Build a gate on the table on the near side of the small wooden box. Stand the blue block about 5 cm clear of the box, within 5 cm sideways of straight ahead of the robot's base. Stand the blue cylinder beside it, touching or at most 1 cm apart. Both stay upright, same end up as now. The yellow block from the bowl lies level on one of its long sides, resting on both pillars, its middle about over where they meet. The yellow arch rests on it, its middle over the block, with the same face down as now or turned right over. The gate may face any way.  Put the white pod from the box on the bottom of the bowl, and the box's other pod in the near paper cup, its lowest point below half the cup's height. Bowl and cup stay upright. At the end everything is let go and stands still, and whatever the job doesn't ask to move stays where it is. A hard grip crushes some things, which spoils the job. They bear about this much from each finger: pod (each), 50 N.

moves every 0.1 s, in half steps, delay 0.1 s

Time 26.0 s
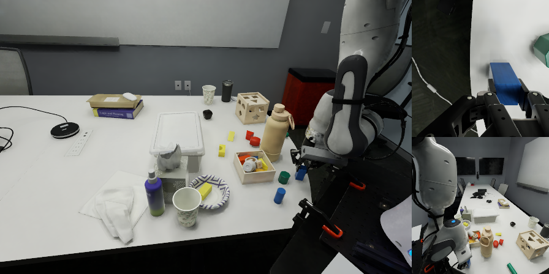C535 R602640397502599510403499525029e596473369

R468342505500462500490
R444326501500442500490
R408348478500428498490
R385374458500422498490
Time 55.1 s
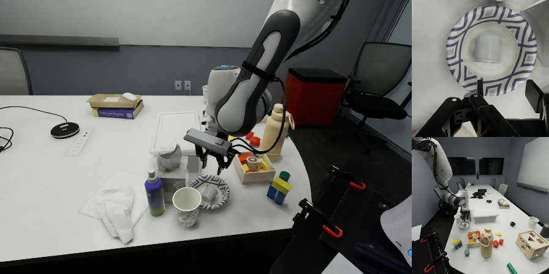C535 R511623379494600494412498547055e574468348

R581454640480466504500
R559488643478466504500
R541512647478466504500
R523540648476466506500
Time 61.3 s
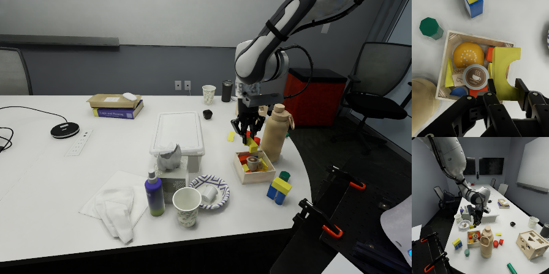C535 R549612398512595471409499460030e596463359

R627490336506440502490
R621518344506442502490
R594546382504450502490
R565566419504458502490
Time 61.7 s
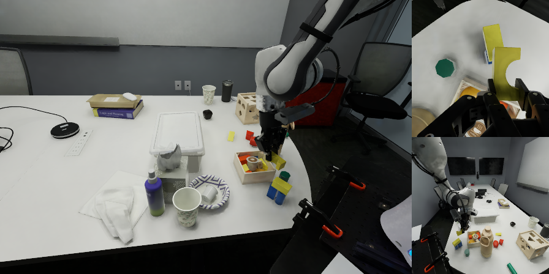C535 R565615375518596477421500438030e600454350

R533562459502470504490e493526538
R512558484502480502490e489534548
R502540496500490502490
R498526502500494502490
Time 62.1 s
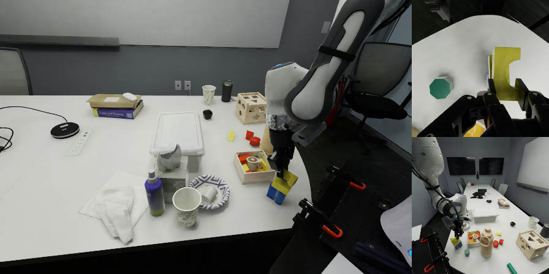C535 R570622370520596480428500431030e599455351

R496514508
R496506512500494502490
R496504512500494502490
R496504510500494502490
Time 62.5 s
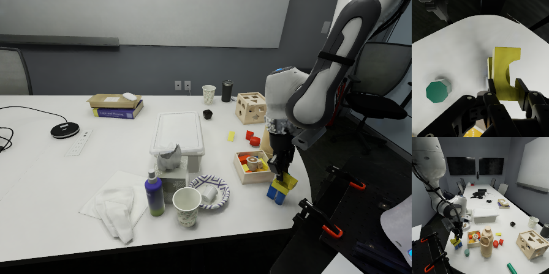C535 R570624369520596480428500430030e598457353

R496504506
R494504502
R494502498
R494500498
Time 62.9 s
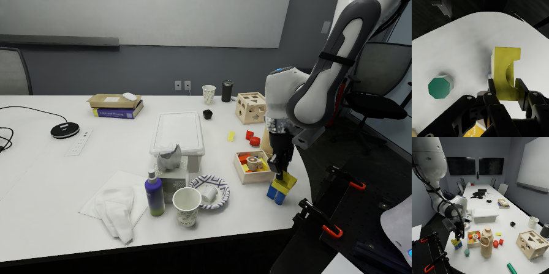C535 R570624371519596480430500429030e599458355

hold
hold
hold
hold
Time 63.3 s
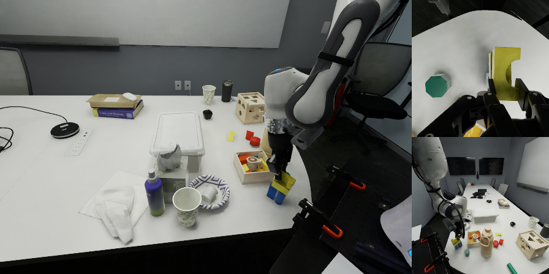C535 R569625370519596480429499429029e599458355

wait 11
R500504500
R498508504
R498514504
R498518504
R498520504
R498520504
R498516504
R498512504
R496512506
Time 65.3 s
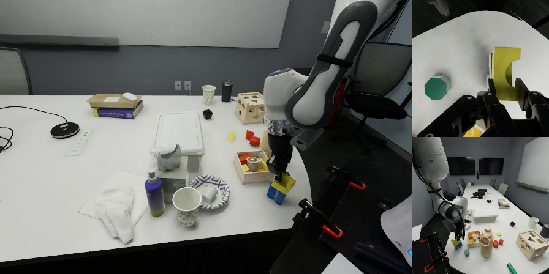C535 R569626370519596479429499429030e599459356

R496510506
R496510506502498500525
R498510504502498500525
R496510504502498500525
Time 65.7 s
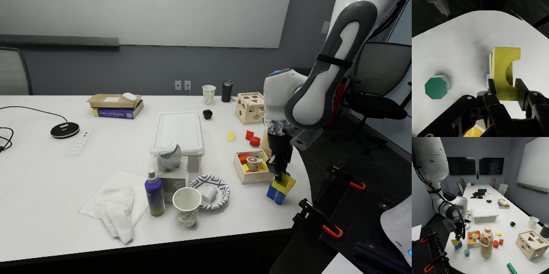C535 R570626371520596480430499429038e598459356

R496508502502500500517
R494482502502502500507
R496456502
R492446516506524502500
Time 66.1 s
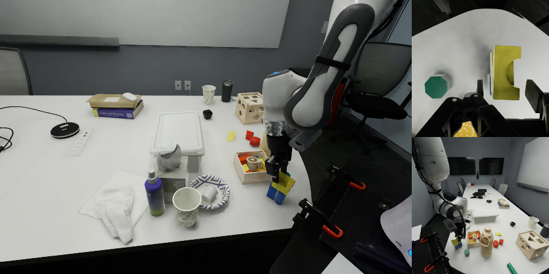C535 R569626371520596481430500429055e598459356

R486438526510544502500
R485446538512562500508
R483458544514570498508
R479472548514576496506
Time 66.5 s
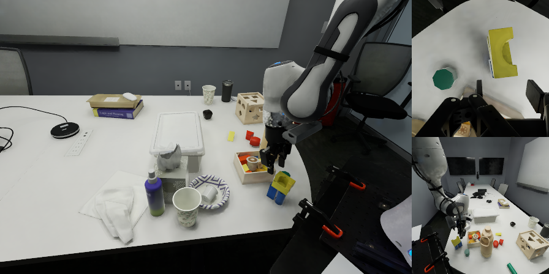C535 R565621377514598483414504449063e599456353

R477484554514578494500
R473492556514578492500
R469500555512578492500
R467508553510580492500
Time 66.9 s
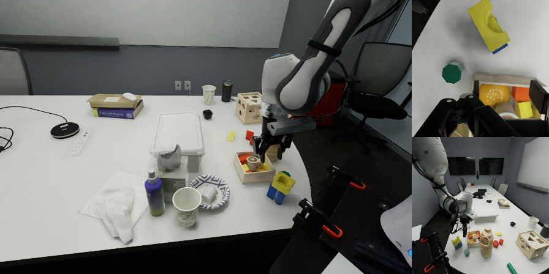C535 R562619387511599487401509486063e598457352

R467514553510580490500
R467518555508580488500
R467520555506580486500
R467522553504580484500
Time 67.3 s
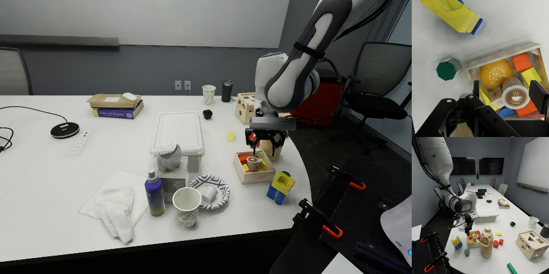C535 R557621396511599490405513527063e593460354

R467524553502580484500
R469528551500578484500
R469534549498578484500
R473540538498566486500
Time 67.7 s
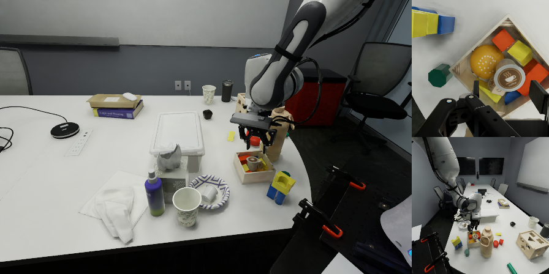C535 R554624405514598489424518562063e587466357

R477546528496554490500
R486536512494534494500
R490522500494520496500
R494508496494510498500
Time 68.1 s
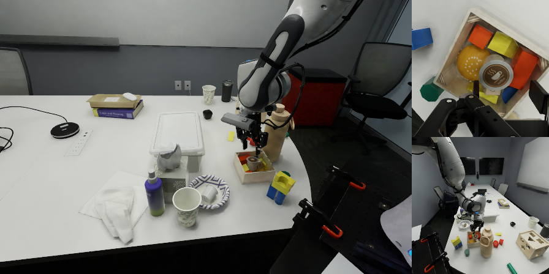C535 R552630409516598487438520576063e583471360

R494498492494506500500
R494492490494504500500
R496492488494504500500
R496492490494504500500
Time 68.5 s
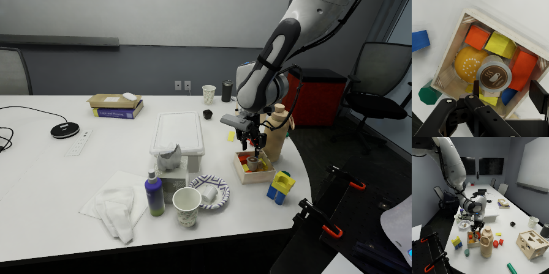C535 R551631409516598486441521578063e582473361

R498494492
R498494496
R500496498
hold
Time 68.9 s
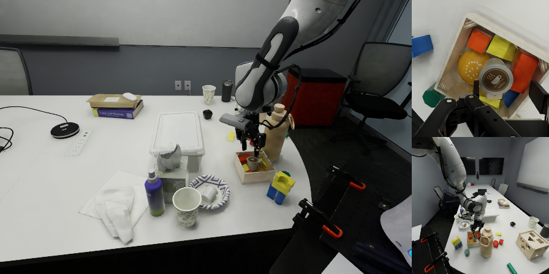C535 R551630408517597484442523578063e582473361

hold
hold
hold
hold
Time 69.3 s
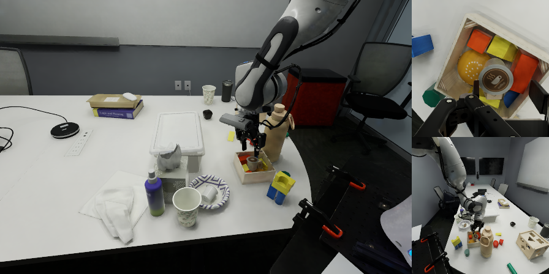C535 R551630408516597484442523578063e582473361

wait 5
R514514494502500512500
R524528488506500520500
R524540488506500520500
R520546486504500514500
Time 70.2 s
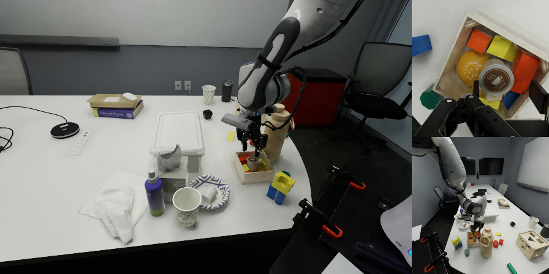C535 R553633408511598484440519578063e583473362

R508542488504500508500
R494540492504500506500
R488532496
R490524498
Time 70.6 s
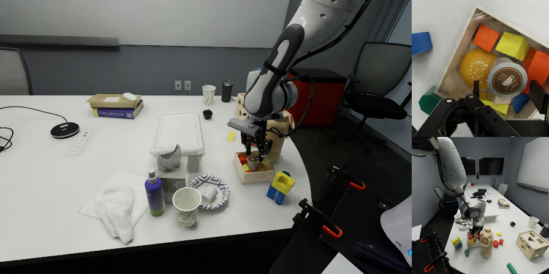C535 R555636406509598485440518578063e585474364

R492518502
R492516504
R492514504
R492514502
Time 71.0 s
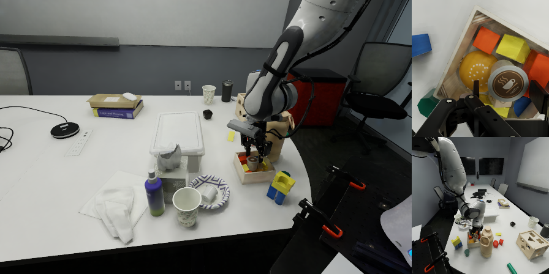C535 R555637406509598485440517578063e584475364

R494514502
R496512500
R498506500
hold
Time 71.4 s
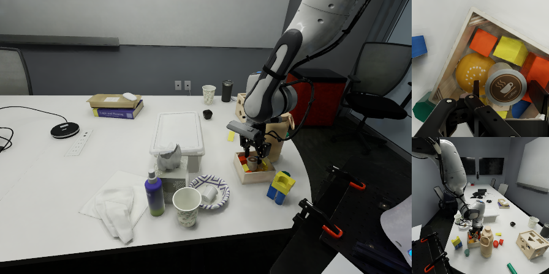C535 R554639406507599486440516578063e584476365

hold
hold
hold
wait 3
R500498502500500500460
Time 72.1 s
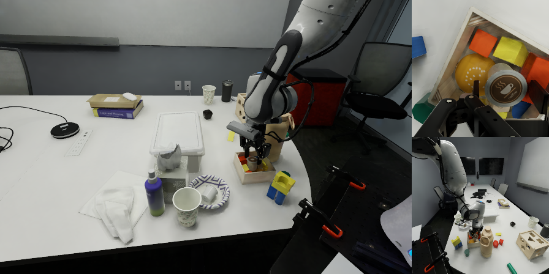C535 R554639406507599486440515578063e584476365

R500498502500500500460
R500498500498500500460
R500498500498500498460
R502498498498500498460
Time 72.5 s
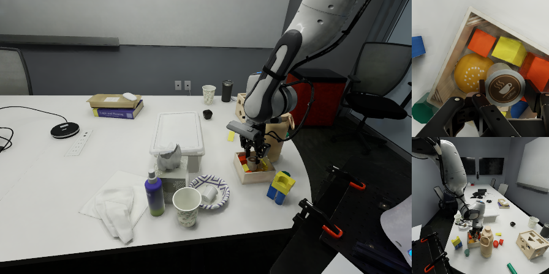C535 R554639406507599486440515578050e584476365

R502498498498500498460
hold
hold
hold
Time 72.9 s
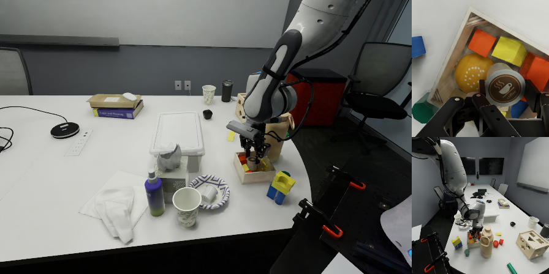C535 R554639406507599486440516578050e584476365

hold
R500472504
R496446508
R494408496504492502490
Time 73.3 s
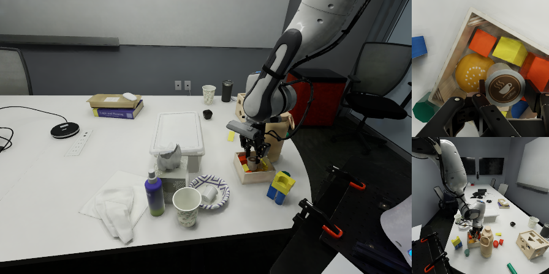C535 R554637407508599485440517578050e585474364

R494380480506484502490
R475372432510468506490
R456374387512456506490
R433394353514448506490
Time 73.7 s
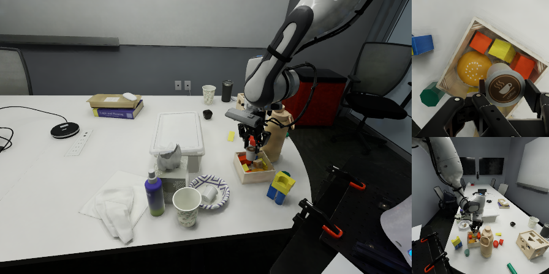C535 R550623405506599488433513574050e588466357

R417412340516444508490
R405432342516446512490
R399446350516448514490
R395460358514460512490
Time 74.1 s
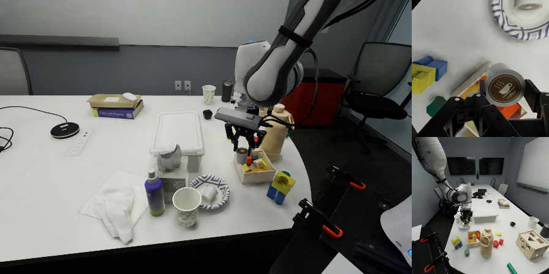C535 R534611383505600494415507552050e588455342

R390470366512472510490
R380482370508484506490
R372490374506492504490
R360506387506498504490
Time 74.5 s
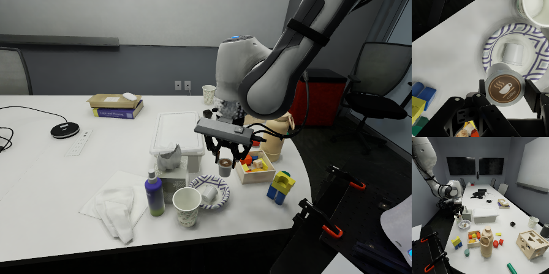C535 R517605361501600498408502539050e586453333

R352522397
R371552434
R391574468
R430570497
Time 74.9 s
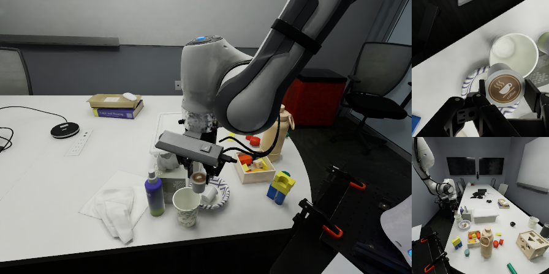C535 R496606344499600499407499537050e577457329

R460554511
R478536516
R486518512
R490510508
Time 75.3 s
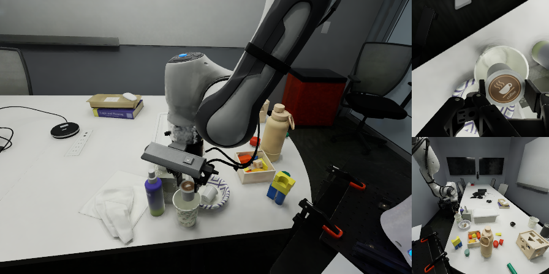C535 R492612344500600498408500538050e571462331

R494508506
R496510504
R498510500
R498506498
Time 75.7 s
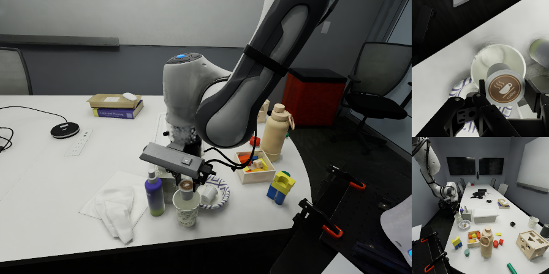C535 R491613345500600500408500538050e570463331

R498504500
hold
hold
hold
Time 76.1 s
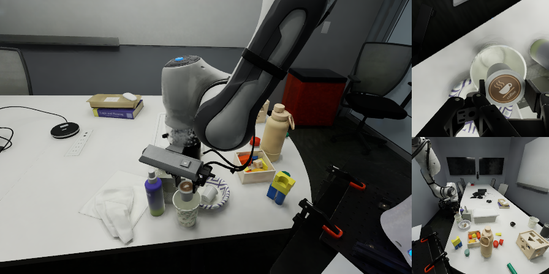C535 R491613345500600501408500538050e569464331

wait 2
R500522498
R502544496
R500562496
R498574498
R496562498
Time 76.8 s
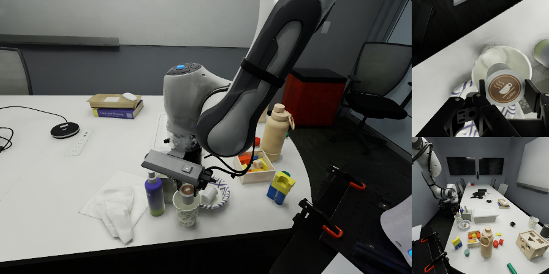C535 R492620345501600500408500538050e567467332

R492546500
R490530502
R490520502
R492510502
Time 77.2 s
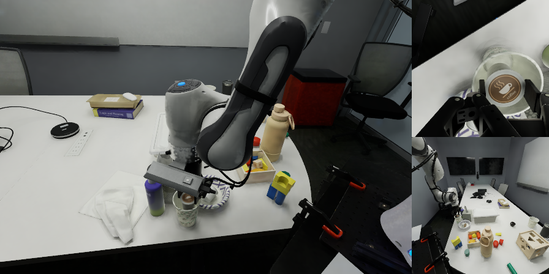C535 R492626345501600500408501538050e563471333

R494506500
R494502500
R496502500
R496502500
hold
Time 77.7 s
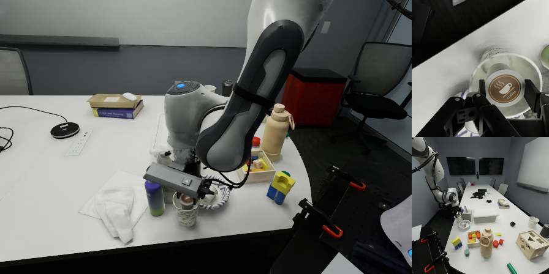C535 R491626345500600500408500538050e563472333

hold
hold
hold
hold
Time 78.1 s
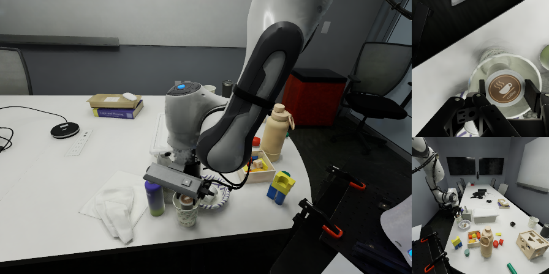C535 R491627345500600500408500538050e562472333

hold
R500498500498500500514
hold
hold
R500500500498500500496
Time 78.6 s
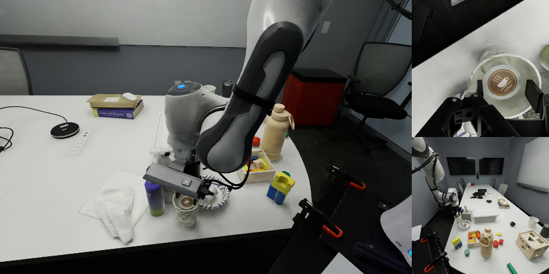C535 R490626345499600501408499538063e562472333

R508508496498500498490
R508510496498500498491
R514512494
R516512494
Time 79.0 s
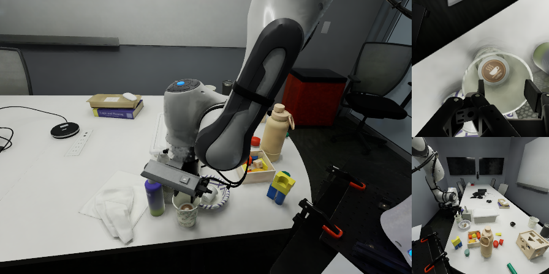C535 R489625346498600501408498538053e563471333

R514510494
R514510494
R514510494
R514510494
R514510494
R514510494
R514510494
R514492494
R514472494
R514432494
R514394494
R514368494
